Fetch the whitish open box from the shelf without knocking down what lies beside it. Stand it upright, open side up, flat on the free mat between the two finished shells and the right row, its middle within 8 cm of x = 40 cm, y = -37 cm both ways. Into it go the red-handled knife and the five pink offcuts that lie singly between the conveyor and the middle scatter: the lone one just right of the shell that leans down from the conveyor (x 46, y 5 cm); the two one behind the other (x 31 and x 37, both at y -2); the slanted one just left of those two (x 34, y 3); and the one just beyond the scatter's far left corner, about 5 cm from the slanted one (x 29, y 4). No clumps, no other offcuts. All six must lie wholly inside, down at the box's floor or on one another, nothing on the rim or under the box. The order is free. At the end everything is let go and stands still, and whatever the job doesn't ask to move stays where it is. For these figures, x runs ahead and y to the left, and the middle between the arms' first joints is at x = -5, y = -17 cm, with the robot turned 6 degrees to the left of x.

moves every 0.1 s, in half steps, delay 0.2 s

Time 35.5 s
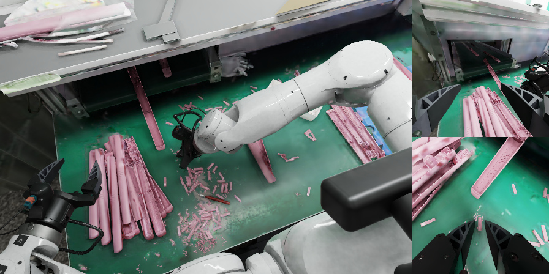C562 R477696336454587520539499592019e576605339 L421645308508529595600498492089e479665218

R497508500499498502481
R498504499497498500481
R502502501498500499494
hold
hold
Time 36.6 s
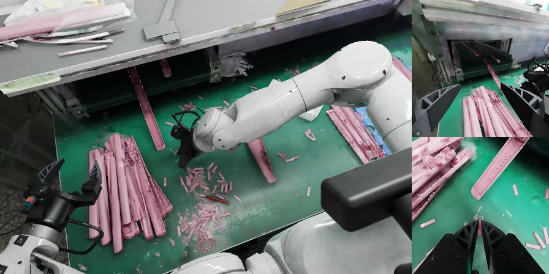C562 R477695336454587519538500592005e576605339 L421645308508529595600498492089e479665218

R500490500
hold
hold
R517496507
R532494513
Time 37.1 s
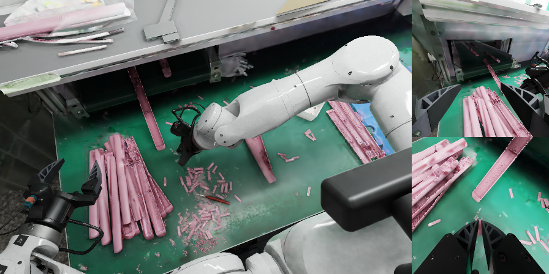C562 R477691336454587519538500592005e578602339 L421645308508529595600498492089e479665218

R568492529500502500496
R596488537
R619486546500504500496
R628484545
R631484547500504500496
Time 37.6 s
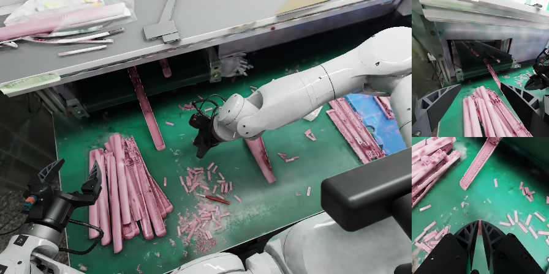C562 R493688342454587519539500592005e593599341 L421645308508529595600498492089e479665218

R631484550
R633484549500504500496
R631484547
R629482546500506500496
R630482549500506500496e613510426
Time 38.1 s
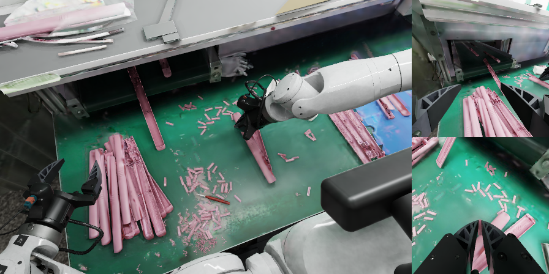C562 R526684354454587520540500592005e625593335 L421645308508529595600498492089e479665218

R630484549e602516420
R629482551499506502496
R630482552500508500496
R630484552502508501496
R624496547500506503496
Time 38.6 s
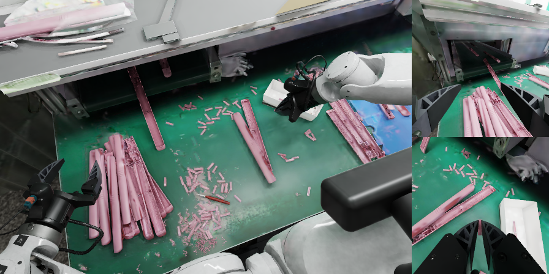C562 R559680366455587521542500591005e650595317 L421645308508529595600498492089e479665218

R614506543499506502496
R573538528
R536564516
R514578498
R505576496
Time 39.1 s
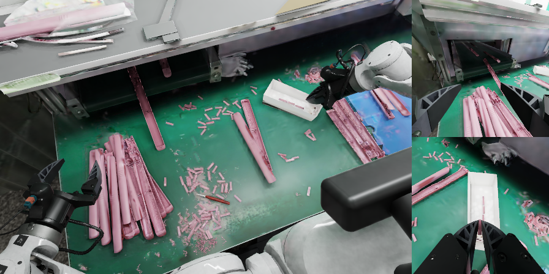C562 R584683376455586523545500589005e659599304 L421645308508529595600498492089e479665218

R502546497
R502516497
hold
hold
hold
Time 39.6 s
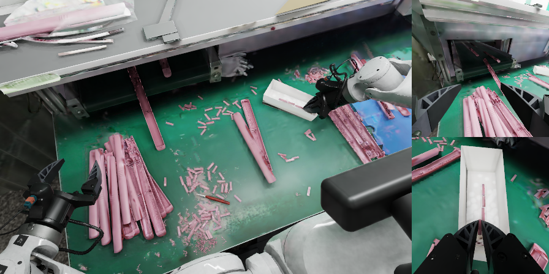C562 R585694376455587522545500589005e657599308 L421645308508529595600498492089e479665218

R498498499500500500515
R498498499500500500515
R500468500500500500511
R500438500
R460422501503498502500
R425424495504498505500
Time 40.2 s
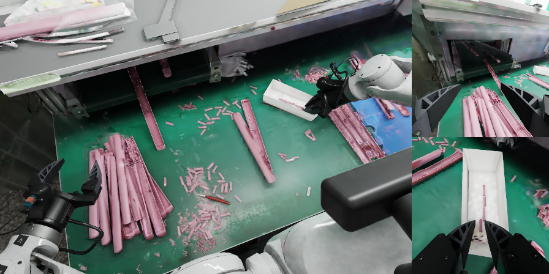C562 R585690376456587521545501589019e657599308 L421645308508529595600498492089e479665218

R385456489505494506500
R367492486504492505500
R360512476501490506500
R360512478502490504500
R360512478502492504500
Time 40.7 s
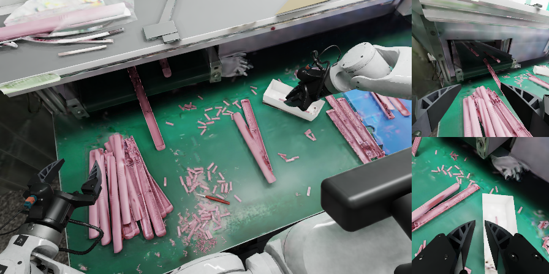C562 R561680374451584523543500590019e650595316 L421645308508529595600498492089e479665218

R358510482504492505500
R361512481501492506500
R361510481501492506500
R361510481504492505500e397530544
R359510480504492505500e394534535
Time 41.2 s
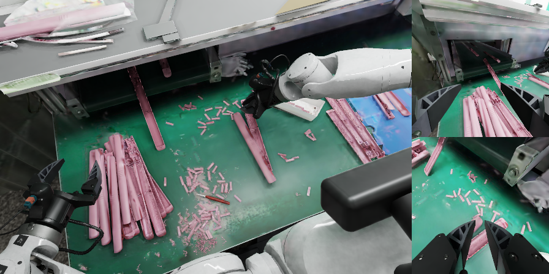C562 R525682370446581522539500592019e627595334 L421645308508529595600498492089e479665218

R359510480501492506500
R357508483503494507500
R361516484503494507500
R364522481501494506500
R392536486
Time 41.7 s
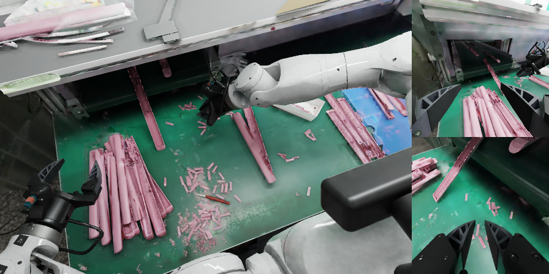C562 R489685366441578521533500594019e599602341 L421645308508529595600498492089e479665218

R418546488
R461532496
R490510497
hold
hold
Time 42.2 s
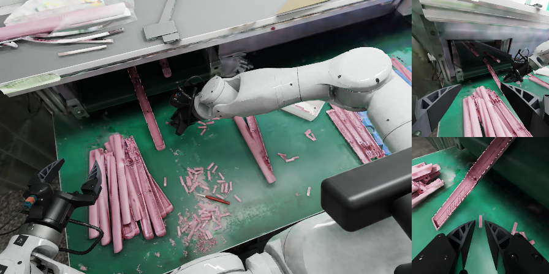C562 R469693363439577520531500595019e578610339 L421645308508529595600498492089e479665218

hold
R492510504502498501500
R486520505502496501500
R486524499
R487520501498496499500
R489516502
R492512504
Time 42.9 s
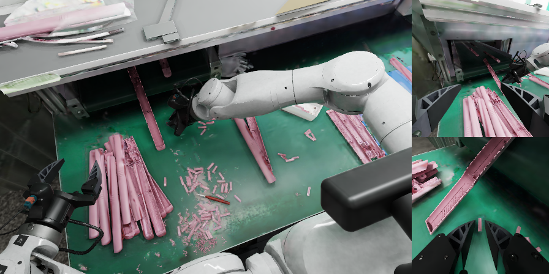C562 R466696364438576519529500596019e576612338 L421645308508529595600498492089e479665218

R496506499501500498481
R497502498500500500481
R500502497500500500494
hold
hold
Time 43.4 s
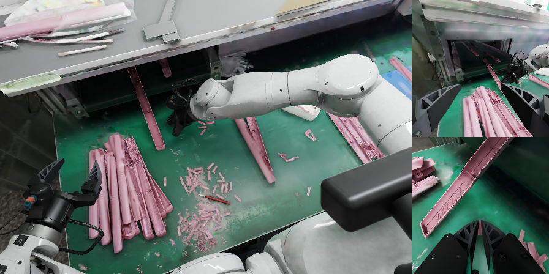C562 R465698365439577519529500596005e574612337 L421645308508529595600498492089e479665218

hold
R501486498
R503472500
R504460505
R505460504
R503476502
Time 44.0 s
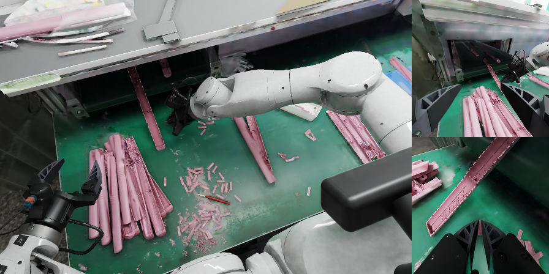C562 R465694364439577518529500596005e575611338 L421645308508529595600498492089e479665218

R502490501
hold
hold
R517496507
R535494513
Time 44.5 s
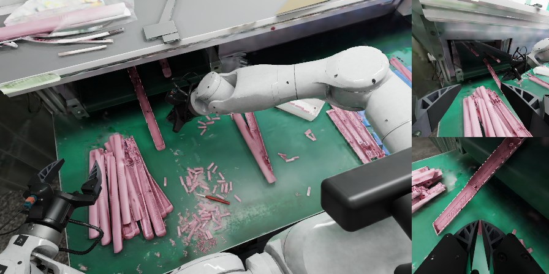C562 R466690364439577519529500596005e577608339 L421645308508529595600498492089e479665218

R571490524500504500496
R599486530500506500496
R621482540500508500496
R627480539500508500496
R630482539500508500496
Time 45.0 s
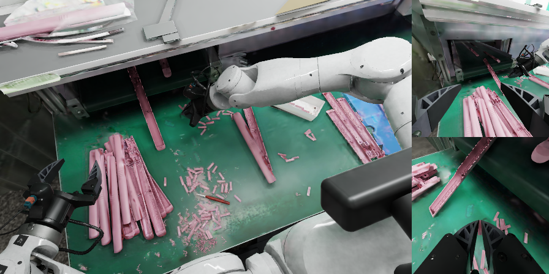C562 R482688369439577520531500595005e591605341 L421645308508529595600498492089e479665218

R629482536500506500496
R631482537500508500496
R630480539500508500496
R630480539500508500496
R631480540500508500496e595498453
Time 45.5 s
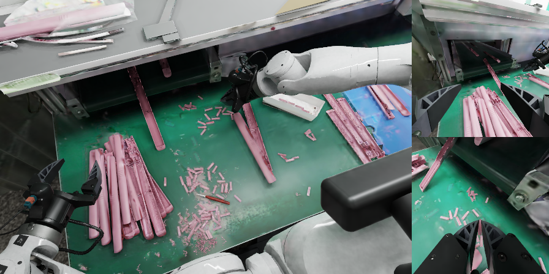C562 R515683379440577524537500593005e619599337 L421645308508529595600498492089e479665218

R631482537500508500496e589502448
R628480541500510500496
R619494536500508500496
R610508535500508500496
R571540521500506500496
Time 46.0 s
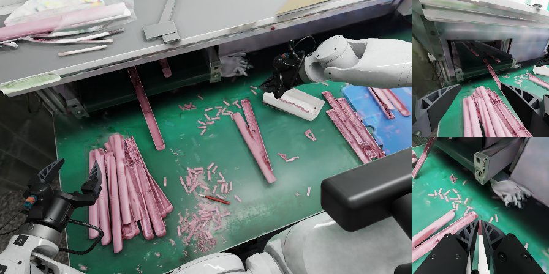C562 R547678388442577527542500591005e640597326 L421645308508529595600498492089e479665218

R533564512
R513578499
R506574499
R501544498
R501516498
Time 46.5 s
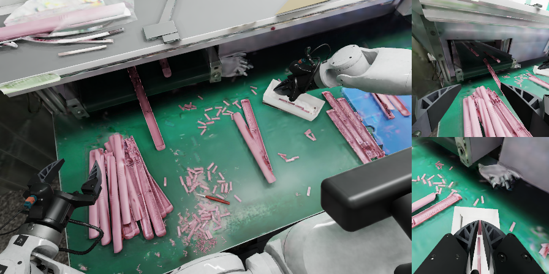C562 R560690392442576529545500589005e644600323 L421645308508529595600498492089e479665218

hold
hold
hold
R500498500501500498516
R500498500500500500516
R498468499500500500511
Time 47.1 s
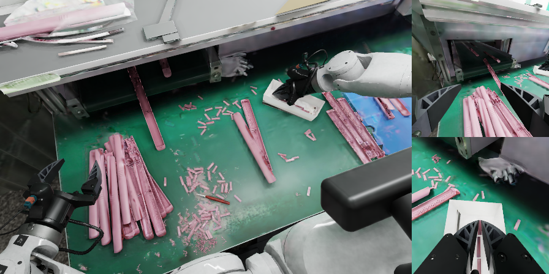C562 R560694392443577529545500589007e643601324 L421645308508529595600498492089e479665218

R500438500
R480418473502498501500
R463418442500496500500
R440450405498494499500
R430482388498494499500
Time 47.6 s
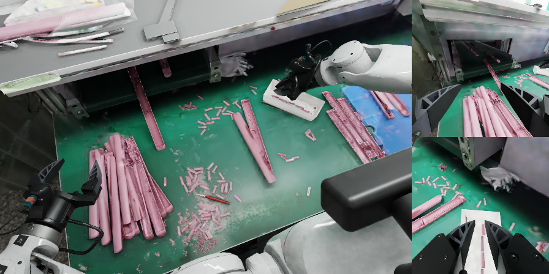C562 R558682388444578529545499589020e646598322 L421645308508529595600498492089e479665218

R427502371497492498500
R428502374497492498500
R425502372497490498500
R426500373498490496500
R426500373497490498500
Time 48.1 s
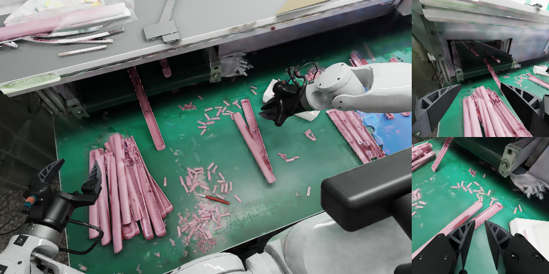C562 R541678360444579526541499591020e645598322 L421645308508529595600498492089e479665218

R425500372497490498500
R426502370498490496500
R424502369497488498500
R426502370497488498500e383532549
R426500373498490496500e368540540
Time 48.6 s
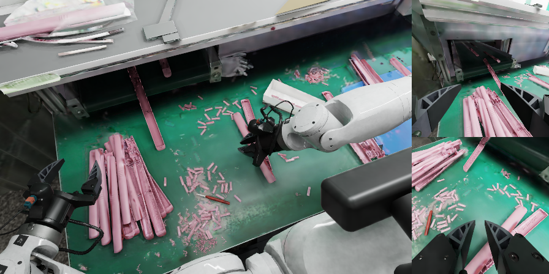C562 R522679329446581522536499593020e628600333 L421645308508529595600498492089e479665218

R426510373497490498500
R428520377497490498500
R460550425498494499500
R483572468
R504554495
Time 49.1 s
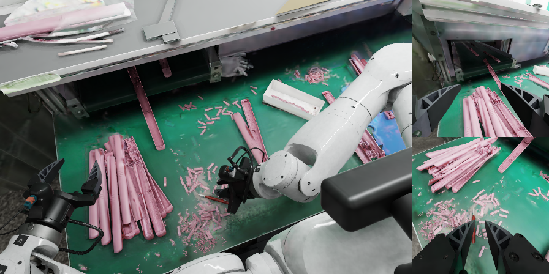C562 R505682301446582518531500595020e597610341 L421645308508529595600498492089e479665218

R505518496
hold
hold
R494516498
R490530497
R491530499
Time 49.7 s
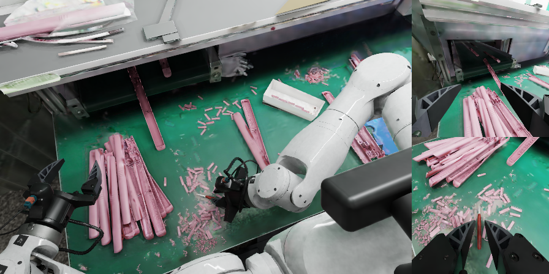C562 R504690298446583517530500595020e593615340 L421645308508529595600498492089e479665218

R496522499
R496520499
R496520499
R497512500498500499481
R500506500498500499481
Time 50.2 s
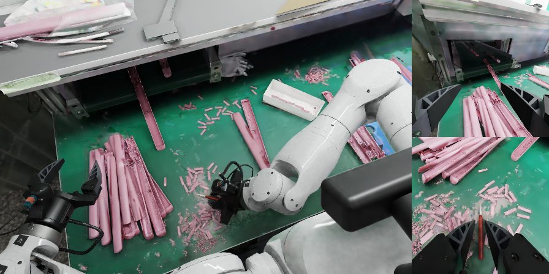C562 R502696298446583517530500595020e591618339 L421645308508529595600498492089e479665218

R502502501500500500493
R502502501500500500493
R502502501500500500493
R502486501
R502472501
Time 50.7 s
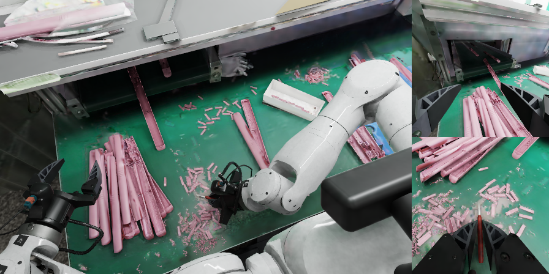C562 R501697298446583517530500595008e590619339 L421645308508529595600498492089e479665218

R499462502
R499462502
R499476502
R500492503
hold
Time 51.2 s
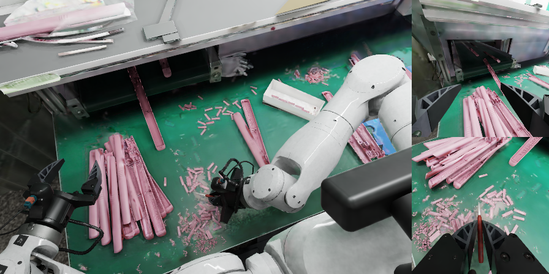C562 R501690298446583517530500595008e591615340 L421645308508529595600498492089e479665218

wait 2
R505470506
R509440509
R532434545502504501493
R558446576
R578470600500508500493
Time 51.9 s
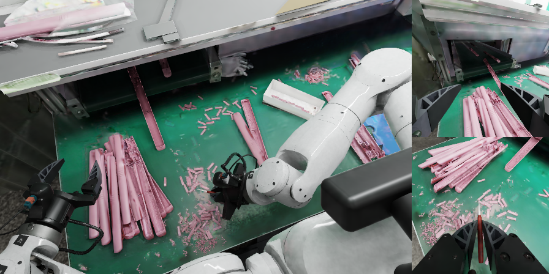C562 R504683300447583516530500595008e596611340 L421645308508529595600498492089e479665218

R587488609500510500493
R594498612500510500493
R594498612500510500493
R594500612500510500493
R592500615503512500493
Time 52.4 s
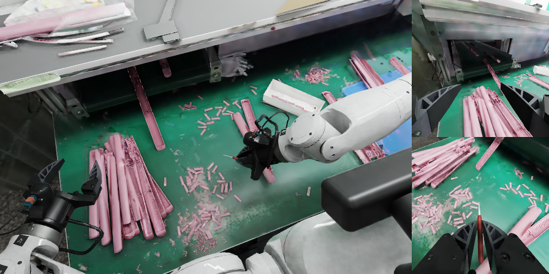C562 R524677325447583518533500594008e629601333 L421645308508529595600498492089e479665218

R595500615501512498493
R594498612500510500493
R595498615500510500493
R594500612500510500493
R593500614501510498493
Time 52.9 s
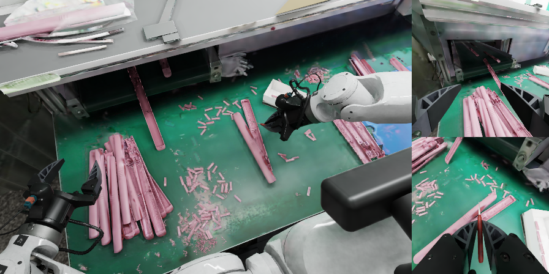C562 R547677352448583521538500592008e650599317 L421645308508529595600498492089e479665218

R594500612501510498493
R579512596502508501493
R566526579500508500493
R540552541
R516566516
